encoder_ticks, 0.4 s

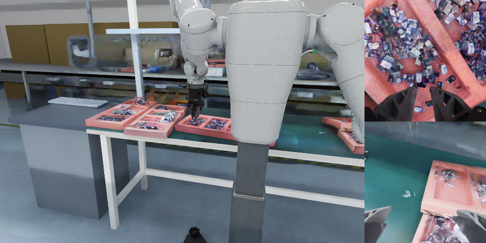R joints -111 -67 138 -113 -3 38 69, 356 -418 166, 74 28 -61, 36 -93 0, 79. L joints 145 66 -89 -103 -112 19 -9, 356 307 58, 1 3 -100, -69 -73 -3, 15. Camera -859 0 464, 91 28 -32, 29 -96 0
782,1291,3616,765,2017,2481,2835,79,3702,2800,1033,874,778,2264,1951,15

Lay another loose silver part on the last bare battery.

782,1291,3616,765,2017,2481,2835,79,3675,2787,1044,816,807,2240,1959,14
